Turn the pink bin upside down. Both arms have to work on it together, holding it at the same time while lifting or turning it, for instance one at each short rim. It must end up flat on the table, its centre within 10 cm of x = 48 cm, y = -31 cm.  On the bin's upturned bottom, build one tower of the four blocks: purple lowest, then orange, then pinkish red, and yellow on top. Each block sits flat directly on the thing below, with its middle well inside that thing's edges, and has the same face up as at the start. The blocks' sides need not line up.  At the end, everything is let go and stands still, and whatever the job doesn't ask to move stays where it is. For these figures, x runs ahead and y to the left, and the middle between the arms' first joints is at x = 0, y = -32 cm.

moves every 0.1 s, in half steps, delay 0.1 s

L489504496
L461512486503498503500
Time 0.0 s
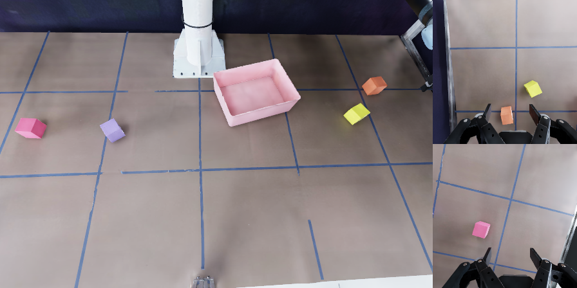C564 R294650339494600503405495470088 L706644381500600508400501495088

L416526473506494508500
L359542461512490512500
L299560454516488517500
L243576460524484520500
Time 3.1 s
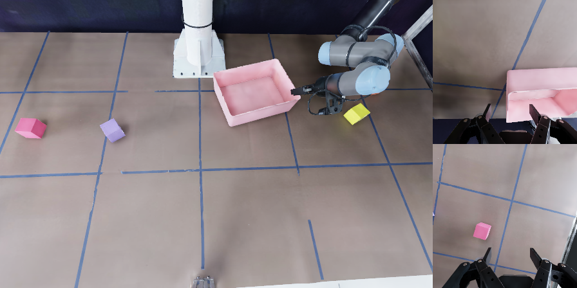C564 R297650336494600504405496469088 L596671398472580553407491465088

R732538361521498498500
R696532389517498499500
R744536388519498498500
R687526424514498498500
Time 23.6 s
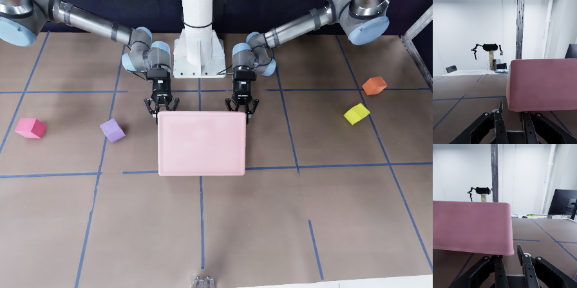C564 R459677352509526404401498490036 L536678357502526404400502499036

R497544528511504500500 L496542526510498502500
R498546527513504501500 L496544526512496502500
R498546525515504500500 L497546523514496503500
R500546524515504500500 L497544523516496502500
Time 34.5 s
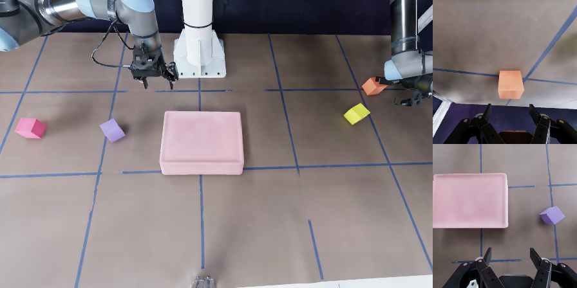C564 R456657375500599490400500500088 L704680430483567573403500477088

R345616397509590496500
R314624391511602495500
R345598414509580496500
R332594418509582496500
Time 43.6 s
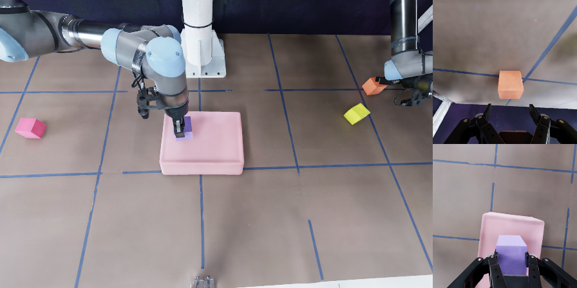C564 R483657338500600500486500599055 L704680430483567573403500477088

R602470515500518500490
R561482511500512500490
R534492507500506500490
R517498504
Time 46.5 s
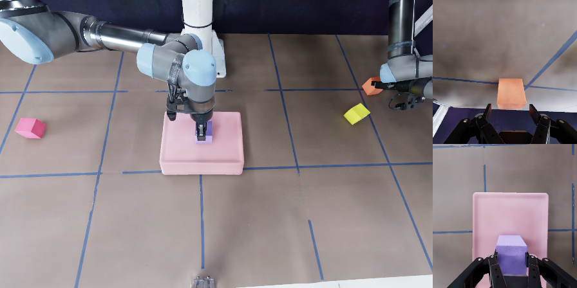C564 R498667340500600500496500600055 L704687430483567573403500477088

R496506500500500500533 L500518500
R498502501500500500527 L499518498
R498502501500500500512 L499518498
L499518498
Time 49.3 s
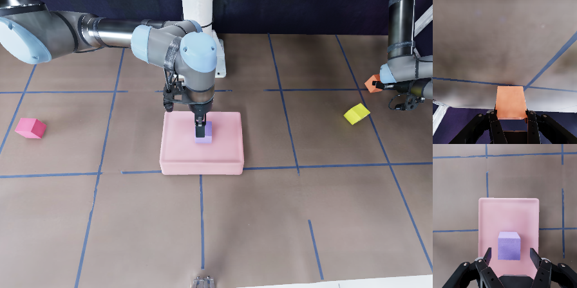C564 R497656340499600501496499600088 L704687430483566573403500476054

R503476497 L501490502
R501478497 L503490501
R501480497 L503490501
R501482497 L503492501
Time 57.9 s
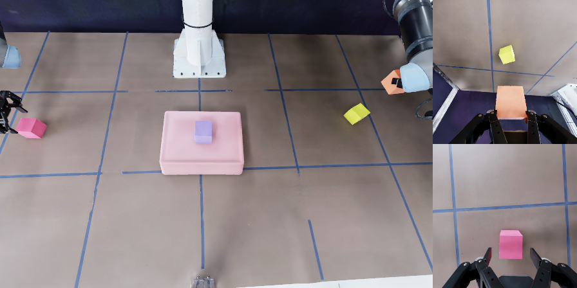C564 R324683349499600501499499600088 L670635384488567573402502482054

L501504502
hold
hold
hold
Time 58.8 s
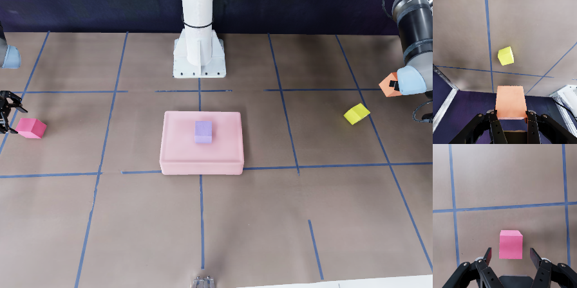C564 R324683349499600501499499600088 L666637379489567573402503482054

L357536359497508497490
L307542341497508497490
L254544329497510497490
L291536364498508496490
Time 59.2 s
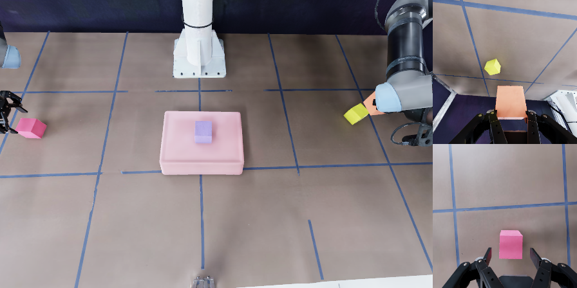C564 R324683349499600501499499600088 L645642360492568573401504485054

L230538355497508497490
L293526398497506499490
L227528391498506501490
L286518422
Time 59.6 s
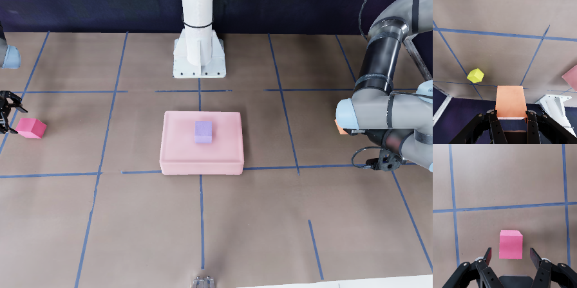C564 R324683349499600501499499600088 L617647344495569572401505488054

L213518421501506502490
L276510444
L205506448501506502490
L270502466
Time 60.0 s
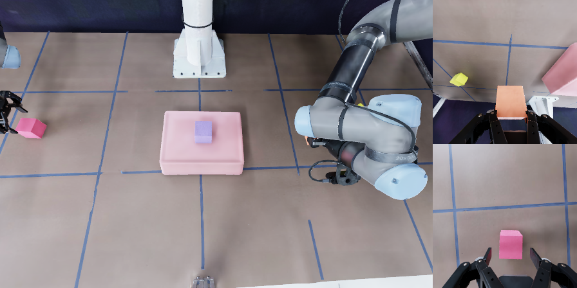C564 R324683349499600501499499600088 L587649336496569573401505490054

L207494478501506502490
L273492489
L218484504502506504490
L285484508
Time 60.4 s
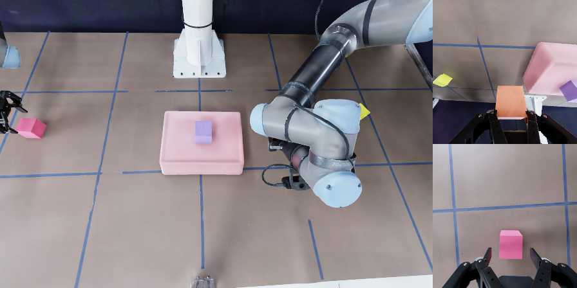C564 R324683349499600501499499600088 L556649333497568573400504492054

L242476522502504506490
L223466539502504506490
L273470535502502506490
L273462545502502506490
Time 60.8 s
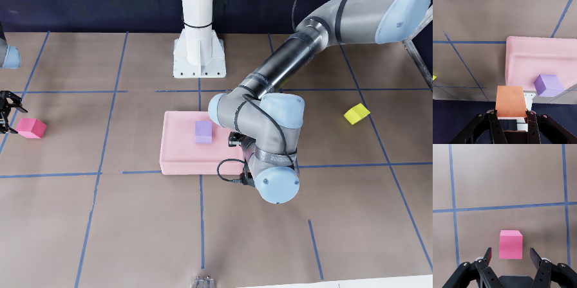C564 R324683349499600501499499600088 L526647336497568574400502494054

L302462546
L339466541502502504490
L386474529
L430482519
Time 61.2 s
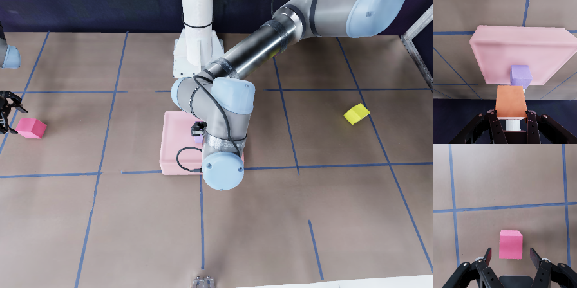C564 R324683349499600501499499600088 L504643341497567574400501495054

L463488510
L480492504
L490494502
L494496501
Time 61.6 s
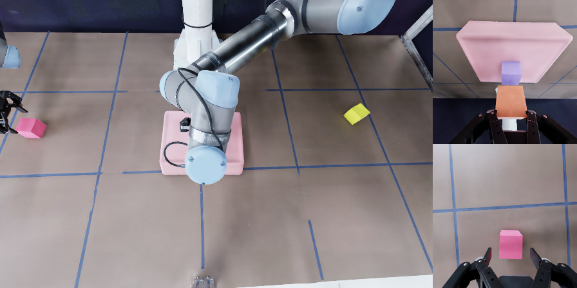C564 R324683349499600501499499600088 L500642342497567574400501495054

L496496500
hold
hold
hold
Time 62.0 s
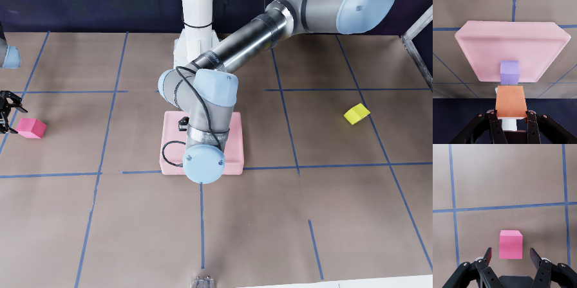C564 R324683349499600501499499600088 L499642342497567574400500495054

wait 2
R501506502 L502514499
R499514503499502498500 L502526499
R499522503 L500536500
R497528503500504500500 L500544500
R497530503 L500546500
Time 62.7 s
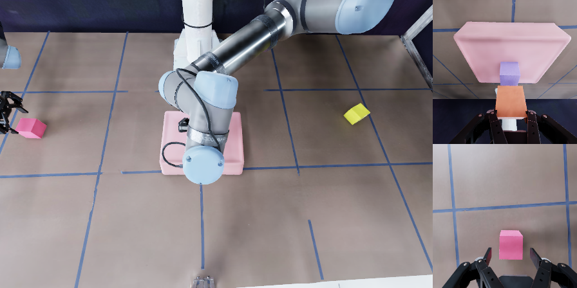C564 R324685349500600500500500600088 L499644342497567574400500495054

R499528503 L500544500
R500524500 L500542500
R502522499 L498534501
R502520499 L498526501
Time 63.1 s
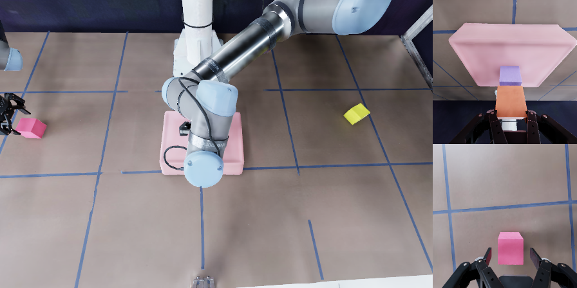C564 R323688350500600500501500600088 L499649342497567574400500495054

R502520499 L498518501
R502520499 L498512501
R502520499 L499508503500500500534
R502520499 L499506503500500500534
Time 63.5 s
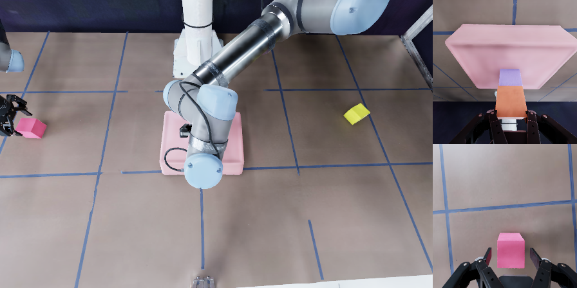C564 R323690350499600500501500600088 L499651342497567574400500495054

R502520499 L499504503500500500534
R502518499 L501502502502500499534
R502518499500500500460 L501502502502500499525
R502518499500500500460 L502502499502500499509
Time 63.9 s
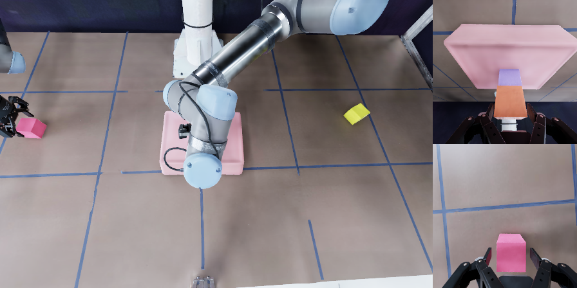C564 R323692350499600500501500600088 L499652342497567574400501495088

R502514499500500500460
R502510499
R504508498500500500460
R504504498500500500460
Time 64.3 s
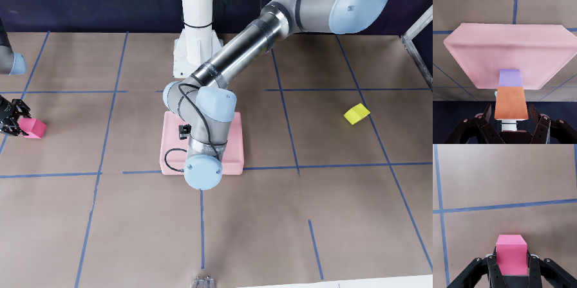C564 R323694350499600500501500600055 L499652342497566575400501495088

R504504498500500500460
R502502499500500500460
R502496499500500500460 L500488500
R502492499 L500476500
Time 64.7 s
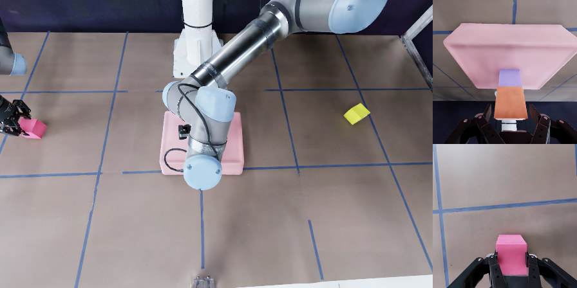C564 R323694350499600500501500600055 L499652342497566575400501495088

R502488499 L500464500
R502484499 L502456499
R500480500 L506452498
R498480501 L506452498
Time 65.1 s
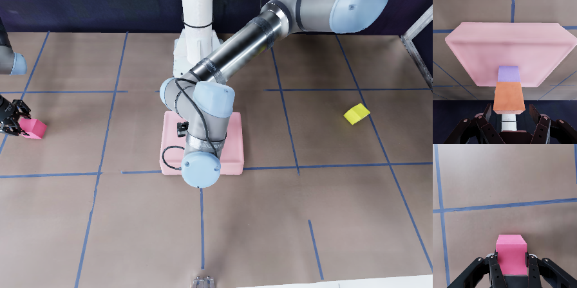C564 R324693349499600500501500600055 L498647342497566575400500496088

R496480502 L506452498
R496480502 L506454498
R496480502 L506454498
R497480503 L506454498
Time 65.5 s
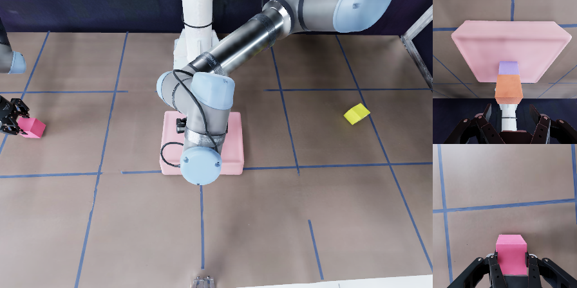C564 R324691349499600500501500600055 L498642342497566575400501495088

R497482503 L504456498
R497482503 L503458497
R498484501 L501460497
R498486501 L501464497
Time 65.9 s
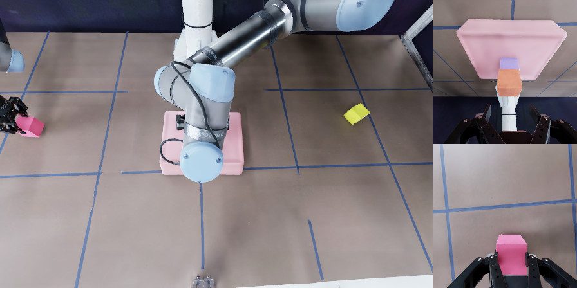C564 R324689349499600500501500600055 L499637342497566575400501495088

R498486501 L501468497
R496488502 L501470497
R496488502 L501474497
R497490503 L501476497
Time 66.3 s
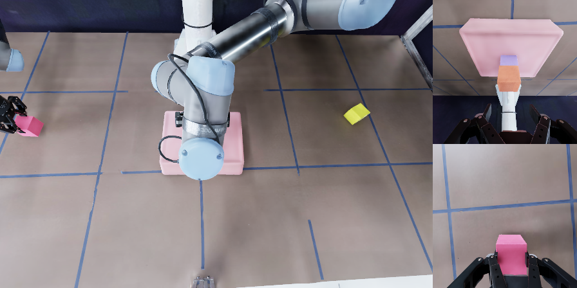C564 R324688349499600500501500600055 L498633342497566575400501495088

R497490503 L501478497
R497490503 L503480497
R496492502 L503482497
R496492502 L503482497
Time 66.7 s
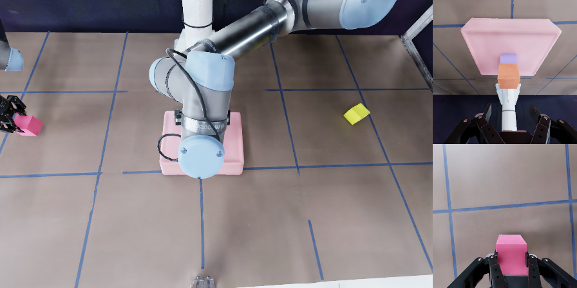C564 R324687349499600500501500600055 L498631342497566575400501495088

R496492502 L502484499
R496492502 L502486499
R496494502 L502486499
R497494503 L501488497
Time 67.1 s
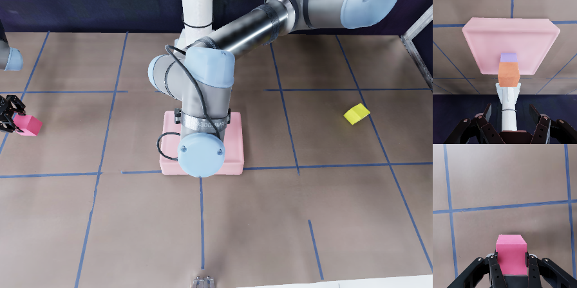C564 R324687349499600500501500600055 L498630342497566575400501495088

R497494503 L501488497
R497494503 L501490497
R498494501 L501490497
R498496501 L503490497
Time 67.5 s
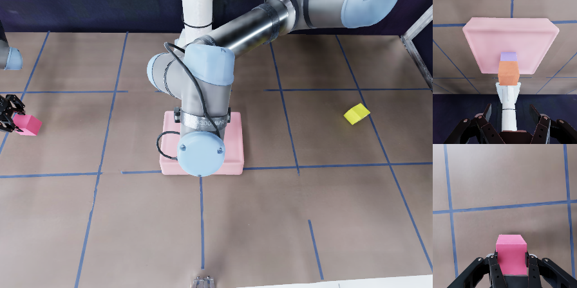C564 R324686350499600500501500600055 L498629342497566575400501495088

L503490497
R500498500 L503490497
L501490497
R500498500 L501490497
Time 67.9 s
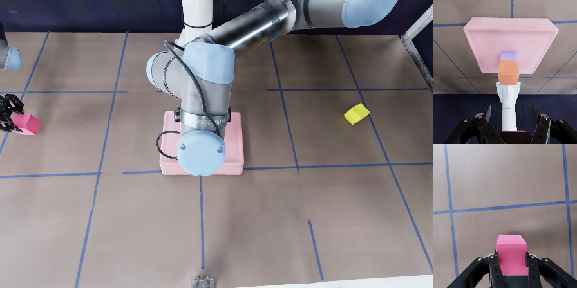C564 R324686350499600500501500600055 L499628342497566575400501495088

L501490497
L501490497
L501492497
L502494499
